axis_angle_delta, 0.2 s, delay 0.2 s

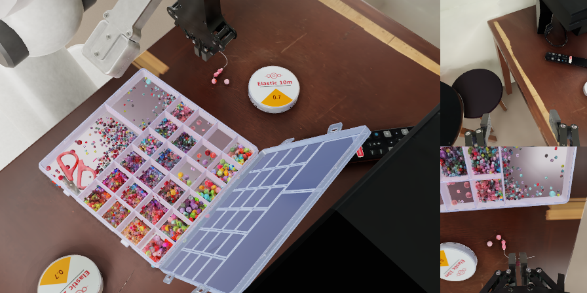R 208 117 46, -1 8 -100, -100 -2 1, 5. L 255 441 285, 75 -29 -59, -37 -93 -1, 71. Camera 491 -169 555, -30 34 -89, 74 67 0

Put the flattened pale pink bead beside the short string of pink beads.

right position: -0.4 0.0 -0.1; rotation: -0.32 -0.03 0.95 2.2; gripper: 0.0
